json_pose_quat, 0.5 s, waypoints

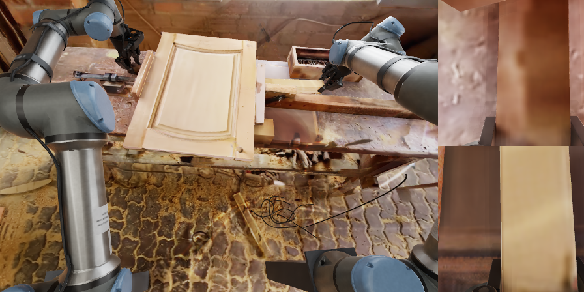R 724 -524 36, 3 38 -93, 100 -9 0, 43. L 863 288 29, -6 -12 -99, -92 40 1, 47. Camera 76 0 761, 46 -7 -89, -7 -100 4
{"right": {"position": [0.724, -0.524, 0.036], "rotation": [0.131, -0.726, -0.660, -0.142], "gripper": 0.043}, "left": {"position": [0.863, 0.288, 0.029], "rotation": [0.059, 0.546, -0.835, 0.035], "gripper": 0.047}}

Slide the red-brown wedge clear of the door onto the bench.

{"right": {"position": [0.707, -0.654, 0.035], "rotation": [0.130, -0.732, -0.653, -0.144], "gripper": 0.002}, "left": {"position": [0.871, 0.415, 0.029], "rotation": [0.042, 0.624, -0.780, 0.031], "gripper": 0.006}}
